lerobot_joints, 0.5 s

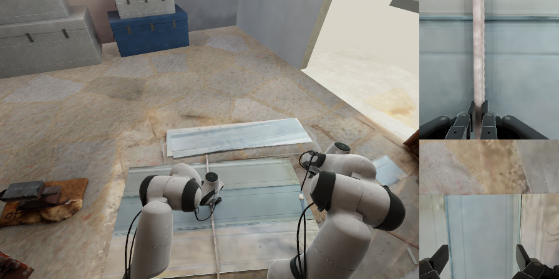R joints -28 25 -5 -115 4 139 54, 509 -579 252, 0 0 -100, -100 0 0, 89. L joints -10 50 -10 -115 27 162 -45, 510 24 39, -1 1 -100, 3 -100 -1, 13. Camera -51 62 1292, 68 -4 -73, -6 -100 0
{"right_j1.pos": -27.9, "right_j2.pos": 25.0, "right_j3.pos": -5.2, "right_j4.pos": -114.8, "right_j5.pos": 4.3, "right_j6.pos": 139.4, "right_j7.pos": 53.6, "right_grip.pos": 100, "left_j1.pos": -10.5, "left_j2.pos": 50.0, "left_j3.pos": -10.3, "left_j4.pos": -114.7, "left_j5.pos": 26.5, "left_j6.pos": 161.6, "left_j7.pos": -44.7, "left_grip.pos": 15}

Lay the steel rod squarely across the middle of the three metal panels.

{"right_j1.pos": -27.9, "right_j2.pos": 25.0, "right_j3.pos": -5.2, "right_j4.pos": -114.8, "right_j5.pos": 4.3, "right_j6.pos": 139.4, "right_j7.pos": 53.6, "right_grip.pos": 100, "left_j1.pos": -11.4, "left_j2.pos": 52.3, "left_j3.pos": -9.4, "left_j4.pos": -113.2, "left_j5.pos": 26.9, "left_j6.pos": 163.0, "left_j7.pos": -45.3, "left_grip.pos": 0}
